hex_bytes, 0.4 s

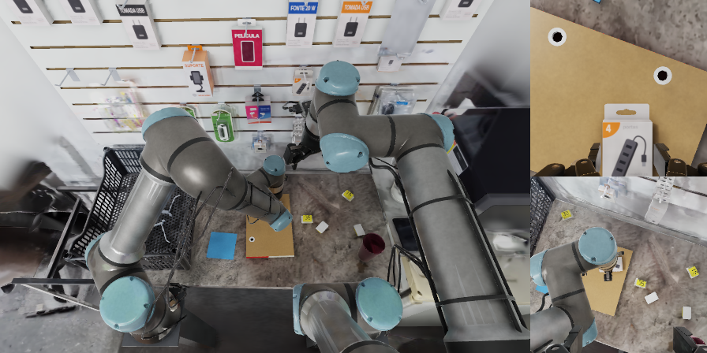R 118 636 468, -4 99 12, 95 0 31, 88. L 30 1097 572, 0 100 0, -37 0 93, 56. Camera 1162, 0 83 55, 100 0 0

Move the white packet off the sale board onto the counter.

8008008008008008000007FB80D90980080080021B
